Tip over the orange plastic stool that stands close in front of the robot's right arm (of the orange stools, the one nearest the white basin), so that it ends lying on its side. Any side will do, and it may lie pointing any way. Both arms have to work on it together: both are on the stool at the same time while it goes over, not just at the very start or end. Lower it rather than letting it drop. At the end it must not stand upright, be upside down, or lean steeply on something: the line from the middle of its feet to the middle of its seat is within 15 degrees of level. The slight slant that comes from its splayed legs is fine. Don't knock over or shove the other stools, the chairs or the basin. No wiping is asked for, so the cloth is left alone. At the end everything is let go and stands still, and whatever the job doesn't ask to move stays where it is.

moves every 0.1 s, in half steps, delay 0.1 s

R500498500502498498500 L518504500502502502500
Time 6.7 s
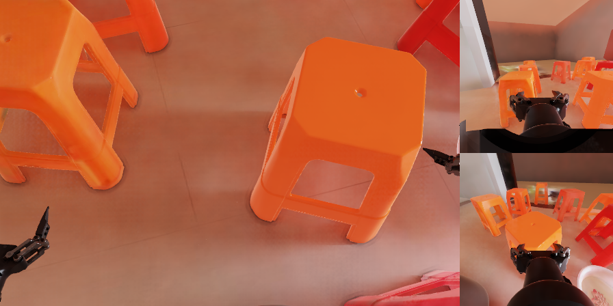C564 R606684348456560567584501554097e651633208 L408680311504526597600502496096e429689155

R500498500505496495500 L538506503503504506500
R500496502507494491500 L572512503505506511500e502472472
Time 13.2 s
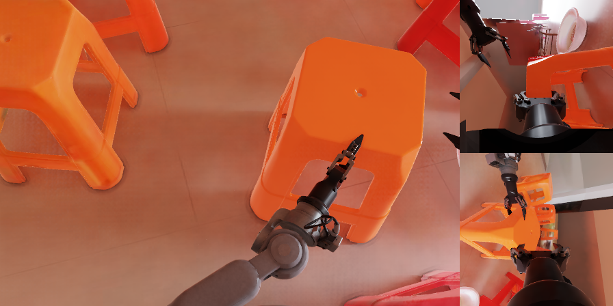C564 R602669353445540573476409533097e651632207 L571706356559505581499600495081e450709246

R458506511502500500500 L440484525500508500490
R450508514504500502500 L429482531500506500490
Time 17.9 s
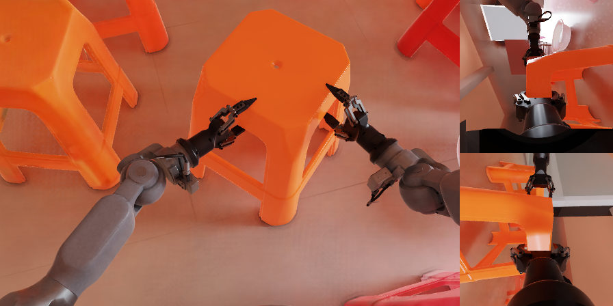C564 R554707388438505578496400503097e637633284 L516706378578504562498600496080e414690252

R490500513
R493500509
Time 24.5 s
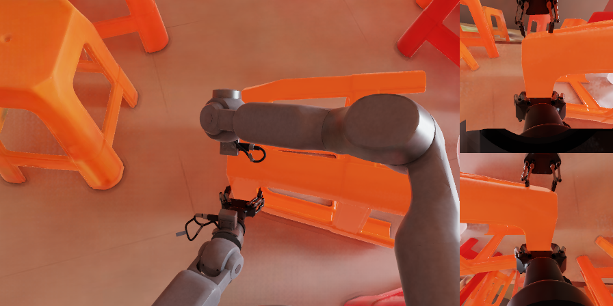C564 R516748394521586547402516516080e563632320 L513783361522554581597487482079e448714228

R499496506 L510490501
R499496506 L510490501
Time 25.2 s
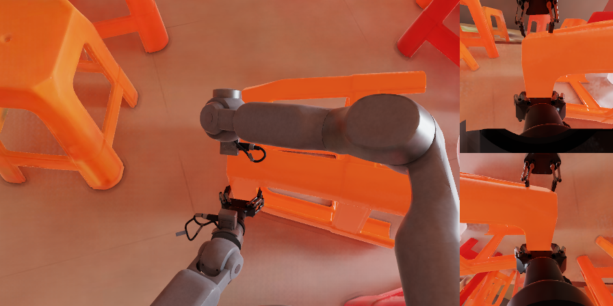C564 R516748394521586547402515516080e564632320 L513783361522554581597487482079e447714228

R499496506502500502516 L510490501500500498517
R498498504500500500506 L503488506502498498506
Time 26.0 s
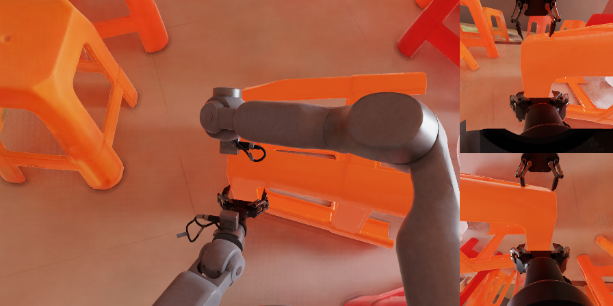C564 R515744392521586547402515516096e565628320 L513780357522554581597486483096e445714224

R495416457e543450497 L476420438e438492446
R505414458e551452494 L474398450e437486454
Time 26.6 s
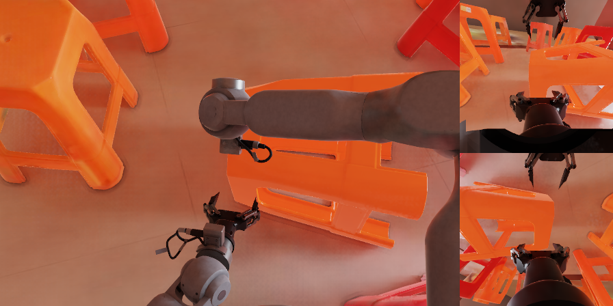C564 R517723382521586547402515516096e576616318 L506756345523554581597486483096e432712213

R504494499 L496486499
hold
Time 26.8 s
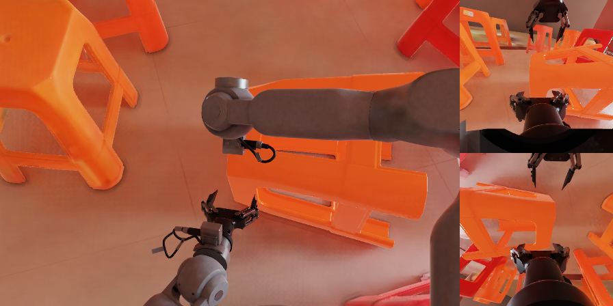C564 R518722382521586547402515516096e577615318 L505754345523553582597485482096e431711213

hold
hold
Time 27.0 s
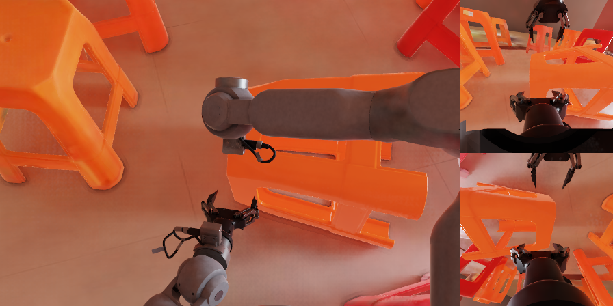C564 R518722382521586547402515516096e577615318 L505754345523553582597485482096e431711213

hold
hold
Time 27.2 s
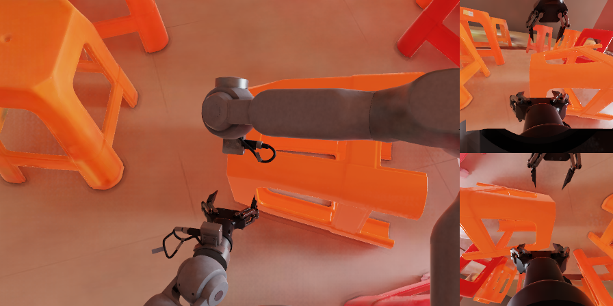C564 R518722382521586547402515516096e577615318 L505754345523553582597485482096e431711213

hold
hold
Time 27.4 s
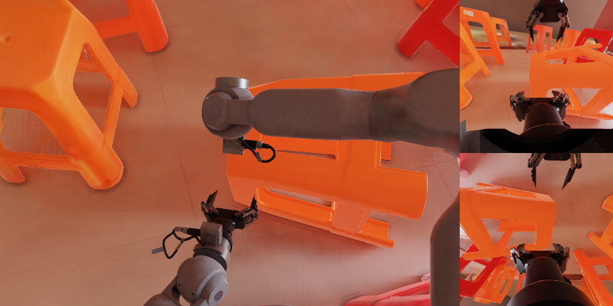C564 R518722382521586547402515516096e577615318 L505754345523553581597486483096e431711213

hold
hold
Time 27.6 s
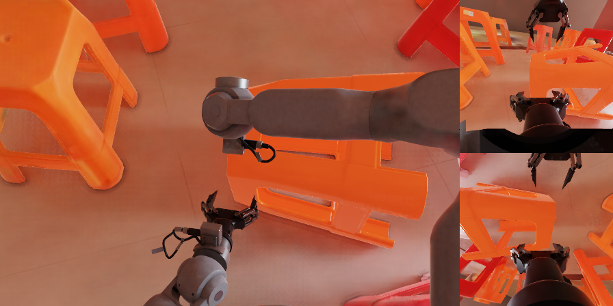C564 R518722382521586547402515516096e577615318 L505754345523553581597486483096e431711213

hold
hold
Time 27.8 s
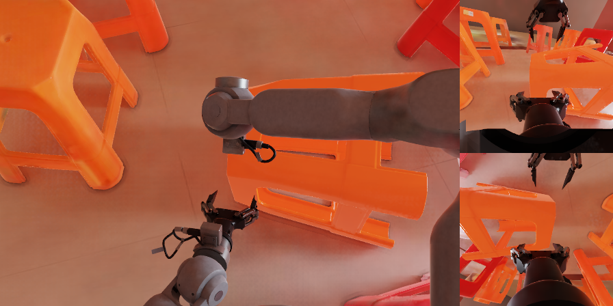C564 R518722382521586547402515516096e577615318 L505754345523553581597486483096e431711213

hold
hold
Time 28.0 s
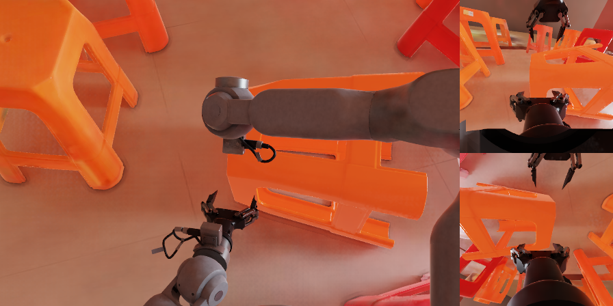C564 R518722382521586547402515516096e577615318 L505754345523553581597486483096e431711213

done
